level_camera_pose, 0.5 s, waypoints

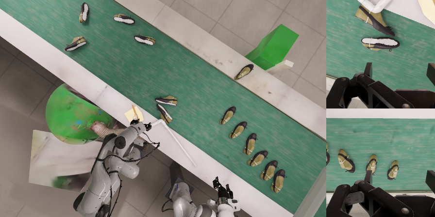R 429 1071 -474, 27 88 39, -82 0 58, 89. L -152 1072 -33, 26 92 31, -94 16 30, 89. Camera 1511, -1 100 6, 100 1 0
R607768132527588539418500558089 L462768242526592531406516530089

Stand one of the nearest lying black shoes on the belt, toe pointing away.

L475773264521597511408523468089
